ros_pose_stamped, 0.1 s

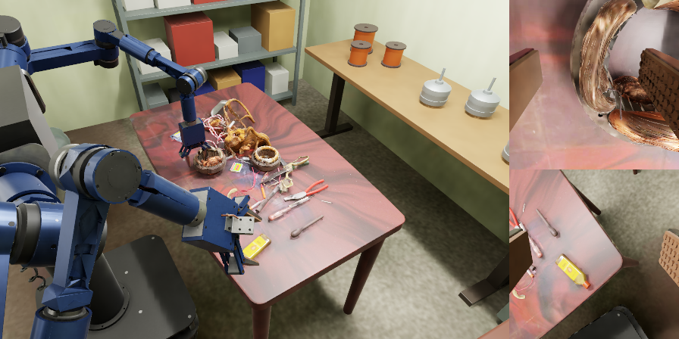R 324 -508 391, 59 1 -81, -53 -75 -40, 75. L 456 151 56, 0 0 -100, 100 -3 0, 58. Camera 120 -840 918, 39 64 -66, 85 -52 0
right_pose: {position: {x: 0.3243, y: -0.5083, z: 0.3906}, orientation: {x: -0.889, y: 0.336, z: -0.288, w: 0.116}}
right_gripper: {position: 0.0747}
left_pose: {position: {x: 0.4556, y: 0.1505, z: 0.0560}, orientation: {x: 0.719, y: 0.695, z: 0.000, w: 0.003}}
left_gripper: {position: 0.0582}

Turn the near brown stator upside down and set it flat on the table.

right_pose: {position: {x: 0.3244, y: -0.5086, z: 0.3907}, orientation: {x: -0.889, y: 0.337, z: -0.288, w: 0.116}}
left_pose: {position: {x: 0.4546, y: 0.1512, z: 0.0417}, orientation: {x: 0.719, y: 0.695, z: -0.001, w: 0.002}}
left_gripper: {position: 0.0574}
